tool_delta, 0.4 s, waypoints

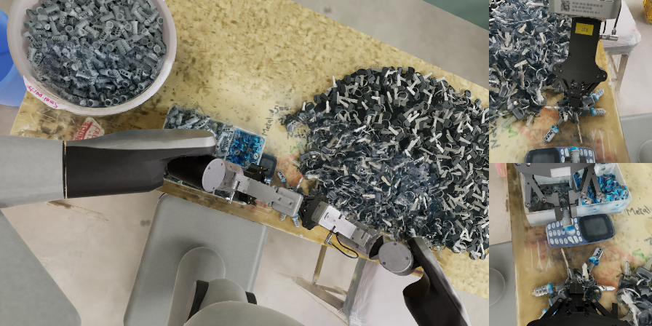R 283 762 -63, -54 74 40, 51 -9 86, 0. L 186 735 -25, 64 75 -16, -33 9 -94, 11. Camera 804, 19 98 4, 98 -19 0

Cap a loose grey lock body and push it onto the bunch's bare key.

R494498502500499501500 L488511513501506487489
